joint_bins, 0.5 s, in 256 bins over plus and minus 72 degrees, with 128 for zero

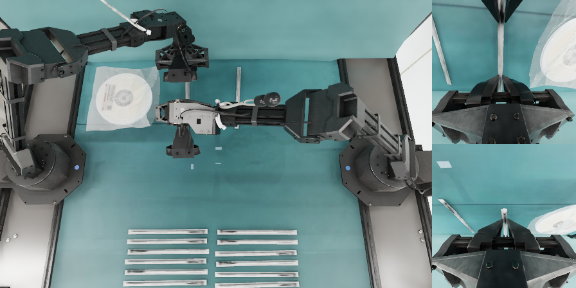R joints -10 48 -30 -25 69 -93, 174 78 42, 39 1 -92, -3 100 0, 7. L joints 40 35 -10 -5 69 129, 299 82 43, -10 0 -99, -5 100 0, 6. Camera -156 -16 796, 29 1 -96, 1 -100 -1

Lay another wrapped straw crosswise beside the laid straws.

135 109 160 126 110 119 18 120 114 149 126 117 99 20
